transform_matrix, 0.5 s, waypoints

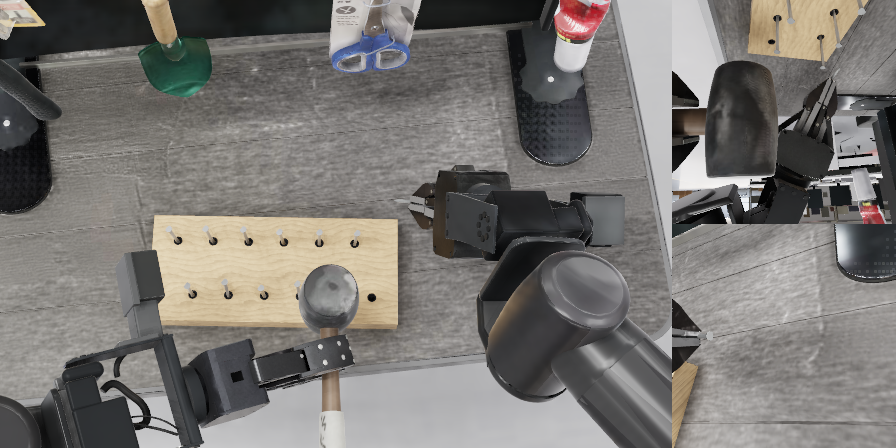R 498 -121 55, 42 29 -86, -91 14 -39, 2. L 339 -6 143, 21 -91 -35, 0 -35 94, 21. Camera 162 7 1112, 29 -3 -96, -11 -99 0
right matrix: -0.008 -0.909 0.416 0.498 -0.945 0.143 0.294 -0.121 -0.327 -0.391 -0.861 0.055; gripper: 0.002
left matrix: 0.978 -0.001 0.207 0.339 0.193 -0.354 -0.915 -0.006 0.074 0.935 -0.346 0.143; gripper: 0.021

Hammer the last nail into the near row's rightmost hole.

right matrix: 0.504 -0.639 0.582 0.450 -0.862 -0.414 0.292 -0.106 0.055 -0.648 -0.759 0.079; gripper: 0.000
left matrix: 0.978 0.000 0.208 0.338 0.195 -0.354 -0.915 -0.006 0.074 0.935 -0.346 0.144; gripper: 0.000
